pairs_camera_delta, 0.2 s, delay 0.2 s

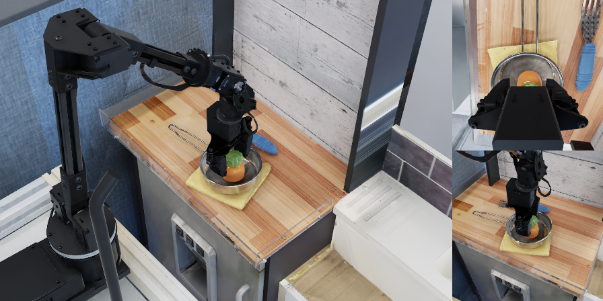R 7 12 1055, 1 69 72, 64 -56 53, 48. Camera 816, 0 -69 -72

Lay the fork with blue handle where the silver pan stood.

position x=+13 y=-46 z=-5 rotation rx=-2.5 ry=+2.1 rz=-3.2 grip=-4
